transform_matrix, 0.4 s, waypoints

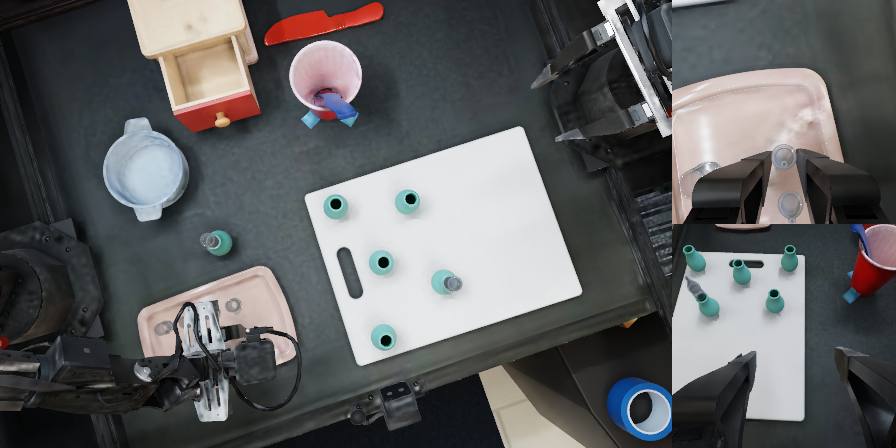R -15 -263 219, -5 76 -65, 100 7 0, 61. L -171 189 18, -7 -38 -92, -99 17 0, 19. Camera -106 25 753, 8 -3 -100, -32 -95 0
right matrix: -0.051 0.997 -0.052 -0.015 0.649 0.073 0.757 -0.263 0.759 0.005 -0.651 0.219; gripper: 0.061
left matrix: -0.152 -0.986 -0.066 -0.171 -0.912 0.166 -0.375 0.189 0.381 0.003 -0.924 0.018; gripper: 0.019

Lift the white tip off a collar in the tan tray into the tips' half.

right matrix: -0.054 0.997 -0.053 -0.015 0.642 0.076 0.763 -0.263 0.764 0.007 -0.645 0.220
left matrix: -0.151 -0.987 -0.059 -0.169 -0.916 0.162 -0.368 0.191 0.373 -0.001 -0.928 0.017; gripper: 0.011
